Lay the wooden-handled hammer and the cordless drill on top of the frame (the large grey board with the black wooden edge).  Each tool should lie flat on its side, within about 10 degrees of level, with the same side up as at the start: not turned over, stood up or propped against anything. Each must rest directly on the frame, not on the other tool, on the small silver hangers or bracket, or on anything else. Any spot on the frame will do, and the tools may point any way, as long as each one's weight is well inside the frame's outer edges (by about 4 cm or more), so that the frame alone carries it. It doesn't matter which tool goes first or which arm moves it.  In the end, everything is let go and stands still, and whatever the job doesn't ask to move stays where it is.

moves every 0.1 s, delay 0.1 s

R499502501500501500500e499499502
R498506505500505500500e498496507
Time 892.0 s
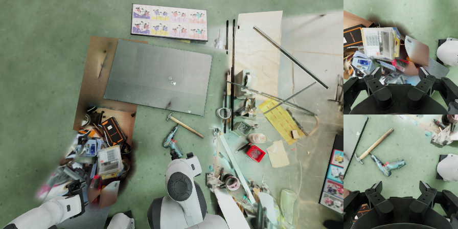C582 R507686219502600500533499406085e542603106 L391688184501600498525497403085e422602071

R495514511500510500500e495492515
R493525518500516500500e492488526
R490537523499522500500e488483539
R488550527498527500500e485480551
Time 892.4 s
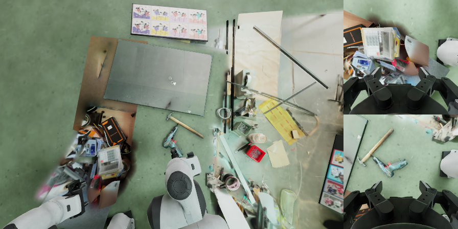C582 R506688222502600502524502403085e541602109 L391688184501600498525497403085e422602071

R487559528497530501500e482479560
R486565528497533501500e480480567
R486569526497535501500e478484571
R487572523497537501500e477488573
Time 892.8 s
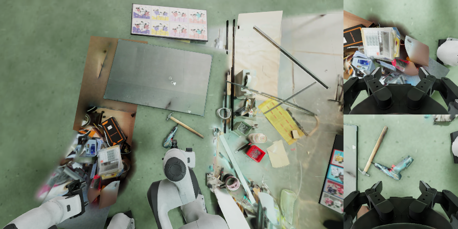C582 R502702230501600502493502400085e537597122 L391688184501600498525497403085e422602071

R488573519497538501500e477493573
R490572515498537501500e477497571
R492569511498536501500e478501567
R494565507498533501500e480505562
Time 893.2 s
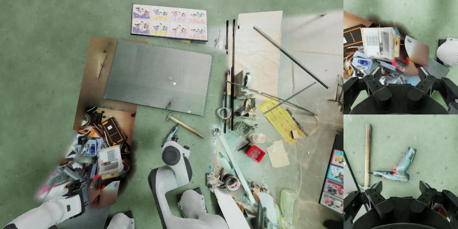C582 R499721237501600502457502410085e531594141 L391688184501600498525497403085e422602071

R495558503498530501500e482507555
R497550501498526501500e484508547
R498540499499521501500e487508537
R498529499499515501500e491506526
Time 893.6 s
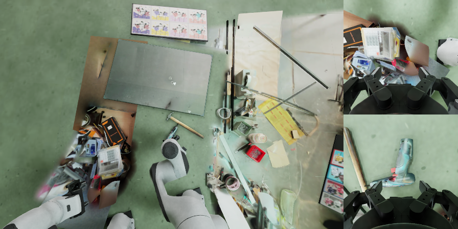C582 R498736238500600501433501426085e526596156 L391688184501600498525497403085e422602071

R499518498499509501500e494504516
R499510498499505500500
R499506499500504501500
R499504499
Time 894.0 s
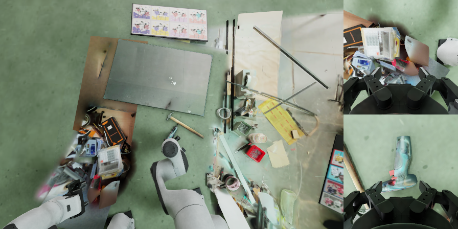C582 R498741238500600500427500431085e525597161 L391688184501600498525497403085e422602071

R499504499
R499505498
R499505498
R499505497
